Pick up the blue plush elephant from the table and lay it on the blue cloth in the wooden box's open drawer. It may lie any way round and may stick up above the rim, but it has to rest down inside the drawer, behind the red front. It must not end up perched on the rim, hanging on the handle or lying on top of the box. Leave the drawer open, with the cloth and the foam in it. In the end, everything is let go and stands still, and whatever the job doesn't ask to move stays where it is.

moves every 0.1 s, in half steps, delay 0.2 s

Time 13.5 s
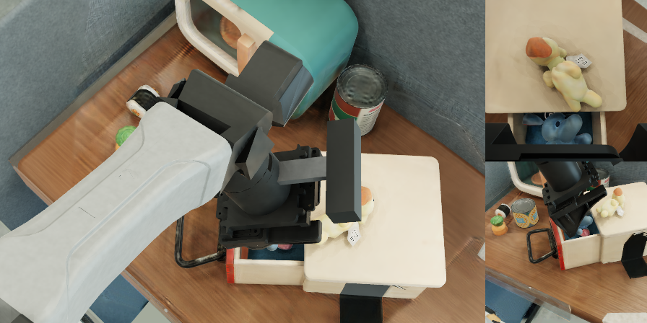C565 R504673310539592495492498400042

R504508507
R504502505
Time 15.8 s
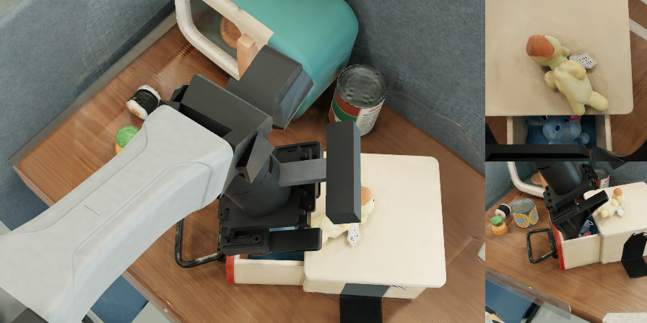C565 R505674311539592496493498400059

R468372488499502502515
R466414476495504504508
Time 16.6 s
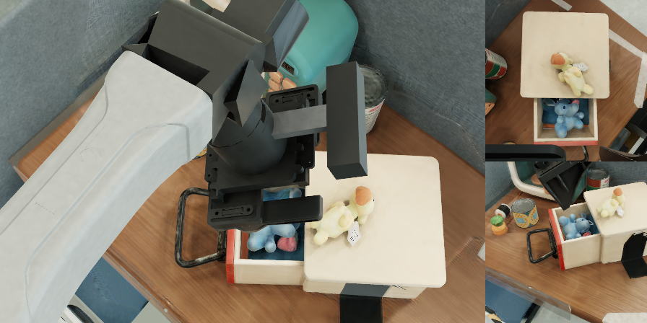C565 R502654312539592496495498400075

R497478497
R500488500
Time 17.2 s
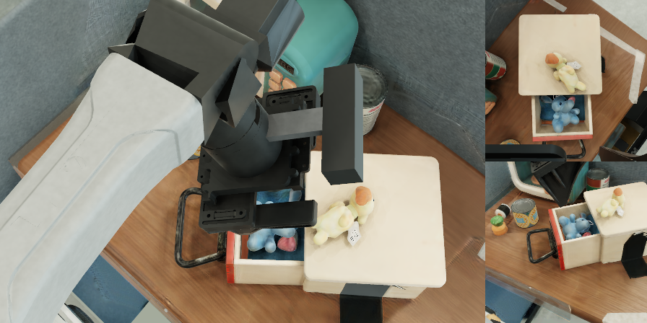C565 R501651311539592497492499400075

hold
hold
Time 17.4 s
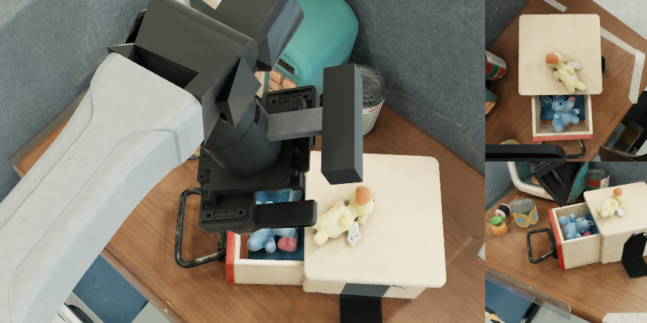C565 R501651311539592497492499400075

hold
hold
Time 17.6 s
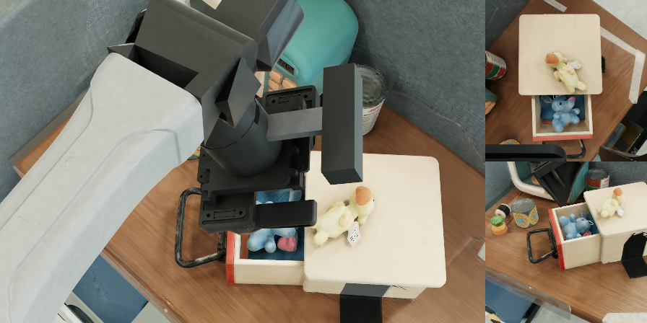C565 R501651311539592497492499400075

hold
hold
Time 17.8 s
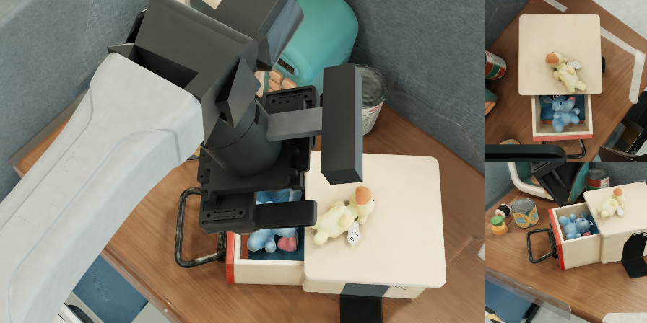C565 R501651311539592497492499400075

hold
hold
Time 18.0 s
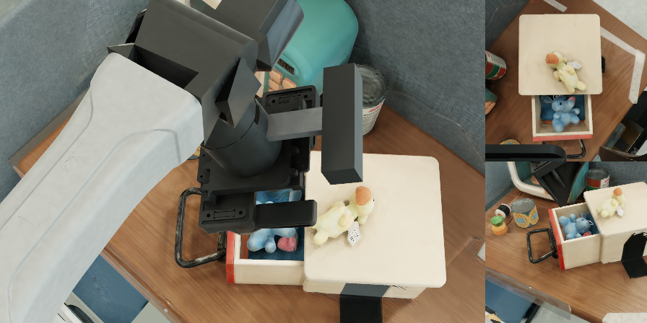C565 R501651311539592497492499400075

hold
hold
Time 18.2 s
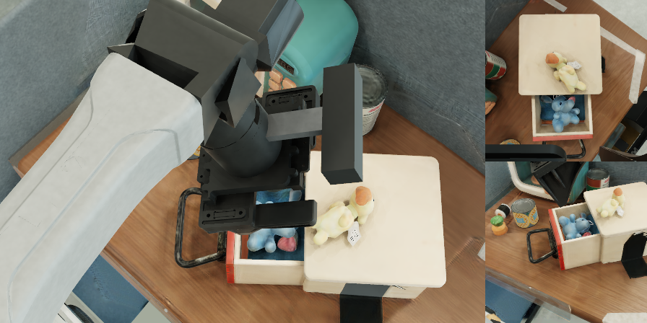C565 R501651311539592497492499400075

done
